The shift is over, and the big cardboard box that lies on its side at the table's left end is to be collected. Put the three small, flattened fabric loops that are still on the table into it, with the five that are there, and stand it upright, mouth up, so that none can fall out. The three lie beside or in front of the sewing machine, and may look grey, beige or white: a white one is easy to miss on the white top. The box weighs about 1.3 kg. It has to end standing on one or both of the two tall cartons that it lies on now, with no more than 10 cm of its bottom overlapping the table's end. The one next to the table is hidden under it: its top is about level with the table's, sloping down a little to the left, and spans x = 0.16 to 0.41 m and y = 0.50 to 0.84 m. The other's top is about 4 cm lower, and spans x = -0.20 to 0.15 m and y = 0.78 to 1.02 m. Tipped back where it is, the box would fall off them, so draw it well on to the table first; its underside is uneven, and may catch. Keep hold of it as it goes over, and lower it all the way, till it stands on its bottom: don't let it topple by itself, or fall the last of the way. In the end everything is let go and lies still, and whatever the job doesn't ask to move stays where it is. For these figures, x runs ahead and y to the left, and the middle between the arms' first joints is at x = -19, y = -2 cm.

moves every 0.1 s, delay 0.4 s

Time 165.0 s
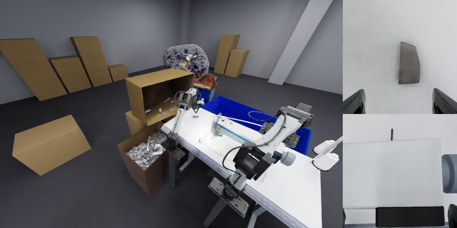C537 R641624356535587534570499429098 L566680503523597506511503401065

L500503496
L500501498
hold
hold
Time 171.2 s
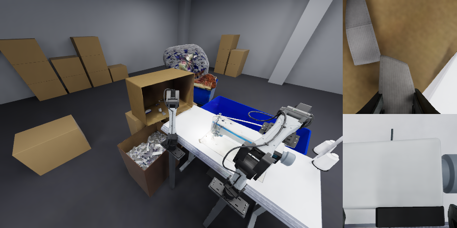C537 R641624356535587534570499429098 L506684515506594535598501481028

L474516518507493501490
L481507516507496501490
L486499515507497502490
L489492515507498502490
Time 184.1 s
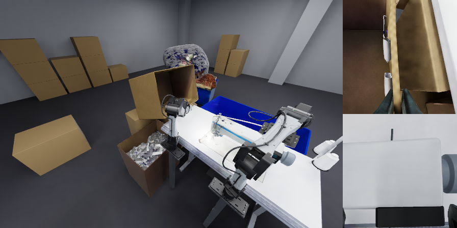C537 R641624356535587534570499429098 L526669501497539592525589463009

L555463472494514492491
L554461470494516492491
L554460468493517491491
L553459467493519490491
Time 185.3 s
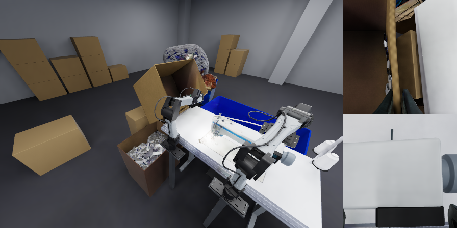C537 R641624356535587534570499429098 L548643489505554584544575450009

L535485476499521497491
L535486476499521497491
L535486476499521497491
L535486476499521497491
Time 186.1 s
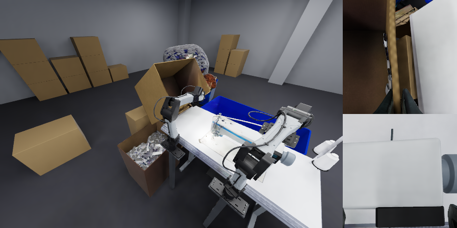C537 R641624356535587534570499429098 L551639486509556582545571446009

L520495494500514499491
L519495496500512498491
L519495497500512497491
L519494497501511497491
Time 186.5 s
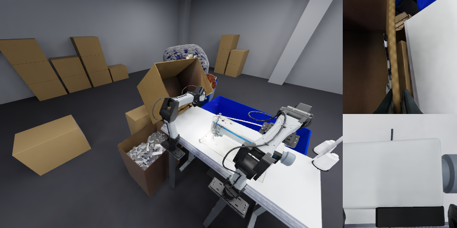C537 R641624356535587534570499429098 L554638483514557581543570443009

L518494497501511496491
L518494497501510496491
L518494498501510496491
L518494498501510496491
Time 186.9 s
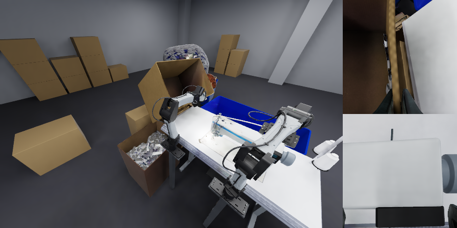C537 R641624356535587534570499429098 L555638482515557580540571442009

L518494498501510496491
L517492497500510495504
L517490497500510494500
L514483495498510491500
L512476494497509488500
L507469494495508485500
L503466495494506483500
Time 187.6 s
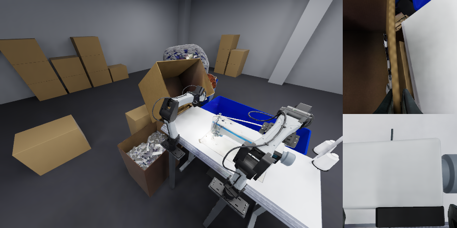C537 R641624356535587534570499429098 L555638482515558580539571441009

L492472501493503485500
L483477509493499488500
L473482517495495492500
L467486523496492495500
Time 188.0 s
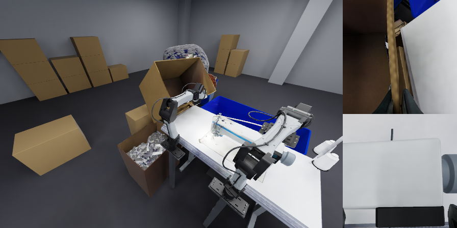C537 R641624356535587534570499429098 L556633481521558579539569439010

L463490530497490497500
L459493535497488499500
L455493539498487500500
L451493541500486502500
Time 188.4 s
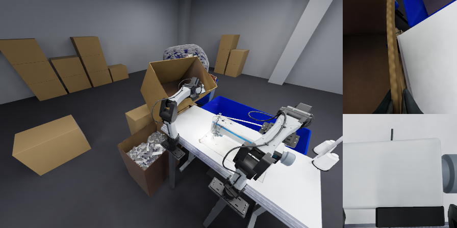C537 R641624356535587534570499429098 L552623481531561573544559432009

L448493544501486504500
L445493546502486506500
L443493548503486507500
L439493550504486508500
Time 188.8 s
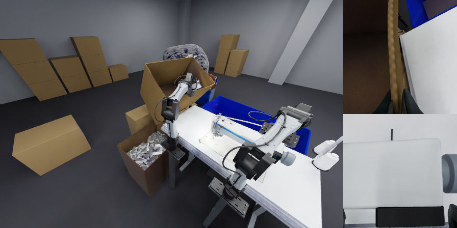C537 R641624356535587534570499429098 L546618487535562570548552430010

L436494551505485509500
L433495553506485511500
L430497554507484513504
L428498555508484514500
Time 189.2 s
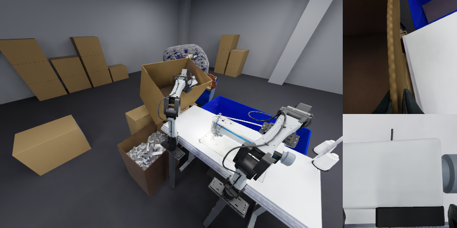C537 R641624356535587534570499429098 L540614493538563567550547427011

L426500554508484515500
L426502552507484516504
L427505550507484517500
L426506549507483518500
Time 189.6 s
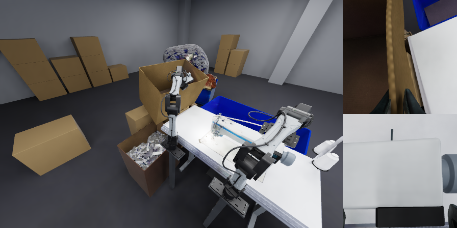C537 R641624356535587534570499429098 L533610501541563566551544426013

L428508546507483517504
L427509545507484518500
L427510544507484518500
L429511542506484518504
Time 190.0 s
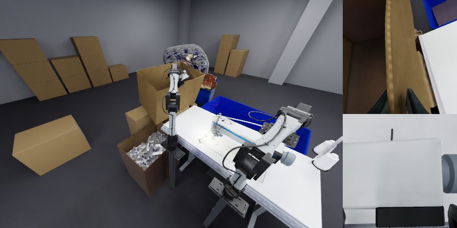C537 R641624356535587534570499429098 L525608509541561568553545428016

L431512538505484518500
L432512536505484518500
L435512532504484517504
L437512529503485516500
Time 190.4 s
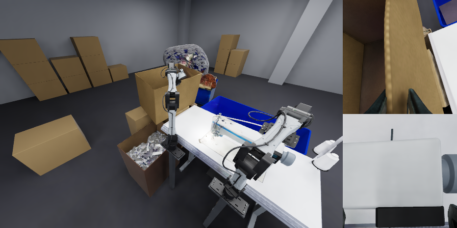C537 R641624356535587534570499429098 L518606516539560570553548430020

L439512527503485516500
L442513523502485515500
L446513519502485514504
L447513518501485514500
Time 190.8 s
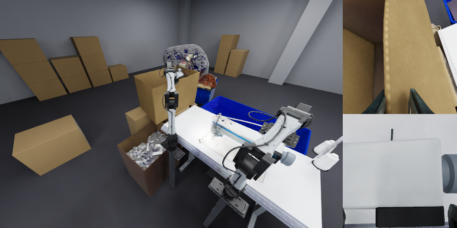C537 R641624356535587534570499429098 L514606521537559572552551432022

L447513517501485514500
L447513517501484513500
L449513516501484512500
L450513516500484512500
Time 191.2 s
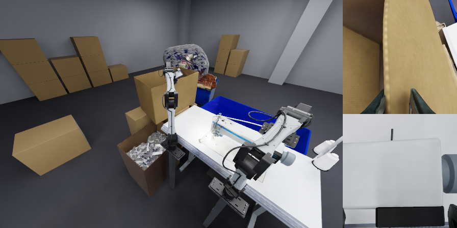C537 R641624356535587534570499429098 L512606523536558573551553433023

L453513515500484512500
L457513515500484511500
L459513515499484510500
L462513515499484510500
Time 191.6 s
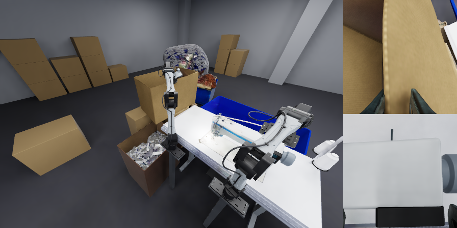C537 R641624356535587534570499429098 L510606523536558573550555433024

L464513515499484509500
L465513514499484509500
L466513514499484508500
L467513514499484508500
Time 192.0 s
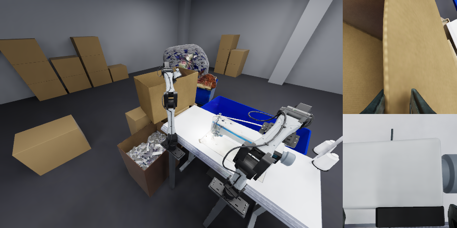C537 R641624356535587534570499429098 L508606523535558574549556433024

L467512514499484508500
L467512514499484508500
L467512514499484508500
L467512513499484508500
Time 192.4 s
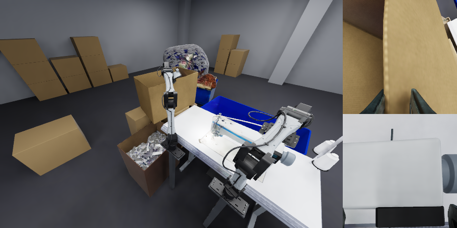C537 R641624356535587534570499429098 L508606523534558574549557433024

L467512514499484508500
L475509510499488506540
L483507507499492504540
L493509501495494498525
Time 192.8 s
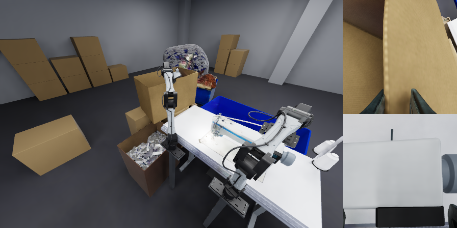C537 R641624356535587534570499429098 L508606524534558574549557433024

L510512494491498492500
L511514493490497490500
L510515492489495489500
L509513491489495488500
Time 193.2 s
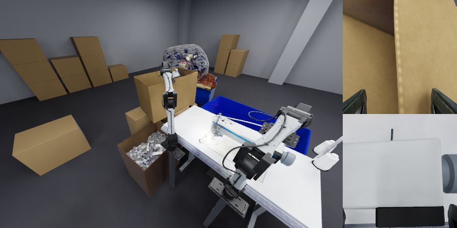C537 R641624356535587534570499429098 L502603526528554579543566439063

L509511489489495488500
L506504483490496487500
L504497477490497485500
L505489465491498484500
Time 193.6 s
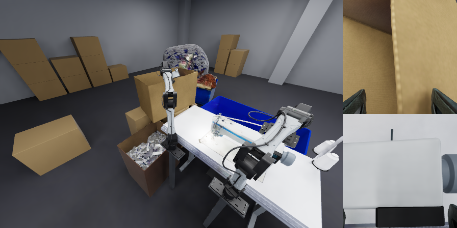C537 R641624356535587534570499429098 L502603527529554580540569439064

L507484455492498484500
L518488440490497484500
L528487427490497485500
L533488424491496486500
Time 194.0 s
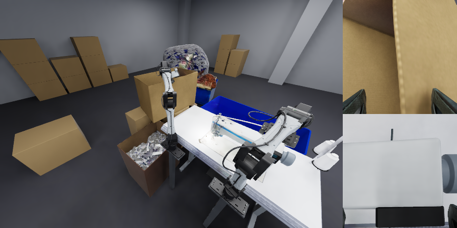C537 R641624356535587534570499429098 L501601526530552580540569440064

L534490429492495487500
L528499447491494486500
L523506463489493486500
L514512479487492486500
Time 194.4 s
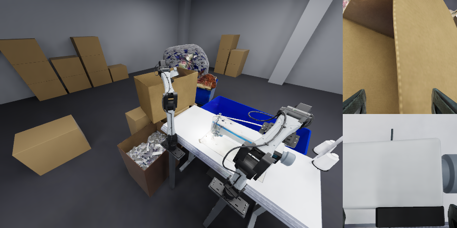C537 R641624356535587534570499429098 L500597515532551580541569440064

L510516487486492486500
L509516488486492486500
L509516488486492486500
L510516488486492486500
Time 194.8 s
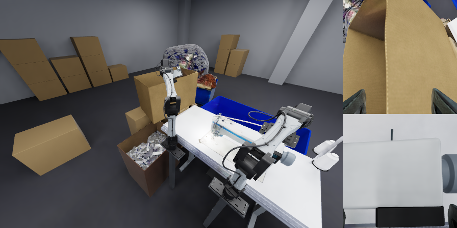C537 R641624356535587534570499429098 L507590498533547582539572443064

L510516488486492486500
L508514488487493487500
L505510487489493488500
L502506489491493489500
L502504492493494491500
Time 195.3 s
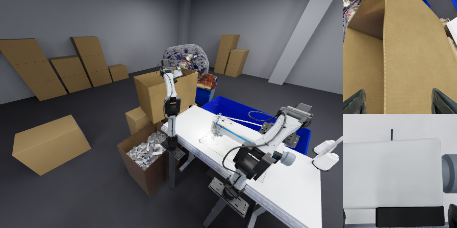C537 R641624356535587534570499429098 L507591498533548581540571442064

L501502496495496492500
L501502500497497494500
L500500501499498496500
hold
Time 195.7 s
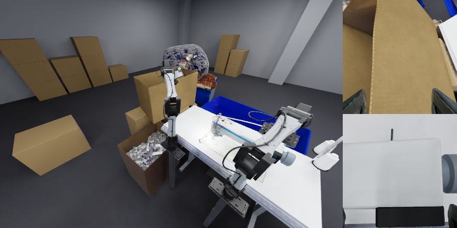C537 R641624356535587534570499429098 L509593496533552579546564439064

hold
L500498501
L500498502
L500498501
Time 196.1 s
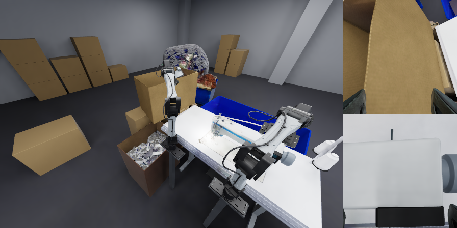C537 R641624356535587534570499429098 L509594495533553578551559438064

L500498501
L500498501
L500497501
L501497501
L501497501
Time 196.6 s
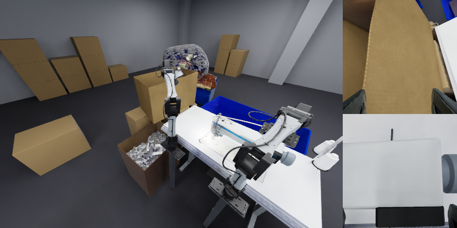C537 R641624356535587534570499429098 L509594495533553578552558438064

L501497501
L500498500
hold
hold
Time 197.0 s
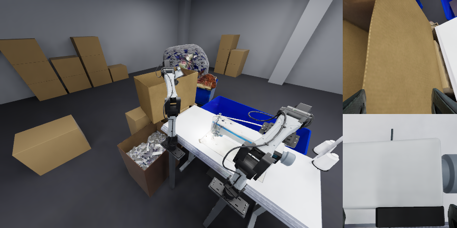C537 R641624356535587534570499429098 L509594495533553578552558438064

hold
hold
hold
hold
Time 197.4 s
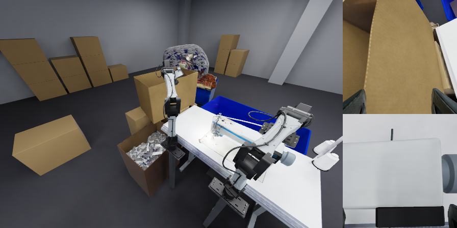C537 R641624356535587534570499429098 L509594495534552578552559438064

hold
hold
hold
hold
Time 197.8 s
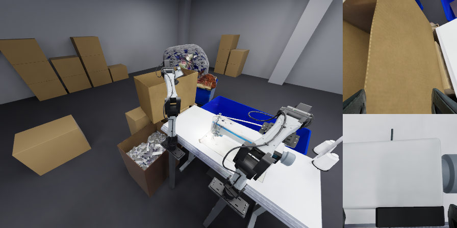C537 R641624356535587534570499429098 L509594495534552578552559438064

hold
hold
hold
hold
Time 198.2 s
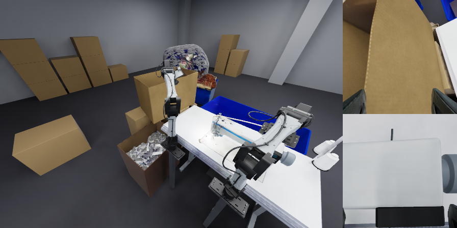C537 R641624356535587534570499429098 L509594495534552578552559438064

hold
hold
hold
hold
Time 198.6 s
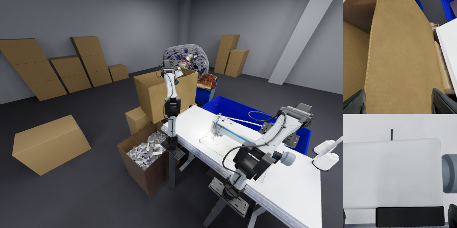C537 R641624356535587534570499429098 L509594495534552578552559438064

done
